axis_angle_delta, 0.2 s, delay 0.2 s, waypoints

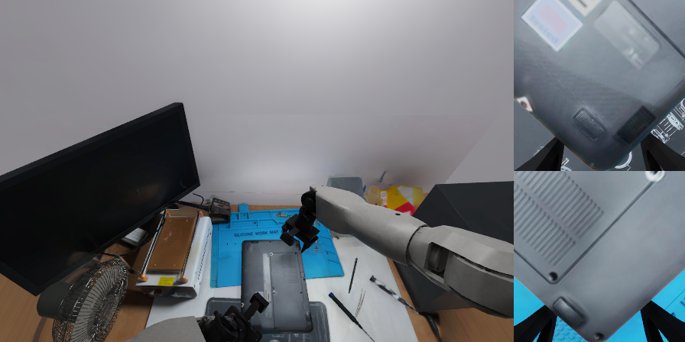R 611 -87 52, -22 20 -96, 69 73 0, 68. L 345 80 48, 28 -26 -93, -69 -72 -1, 62. Base. Camera 157 61 875, 71 -1 -71, 0 -100 2

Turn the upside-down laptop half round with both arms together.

right position: -0.9 -1.2 -0.3; rotation: -0.09 0.08 -0.99 4.7; gripper: 6.3
left position: 0.5 0.9 -0.2; rotation: 0.00 0.17 -0.99 4.7; gripper: 5.6
base: 0.0 0.0 0.0
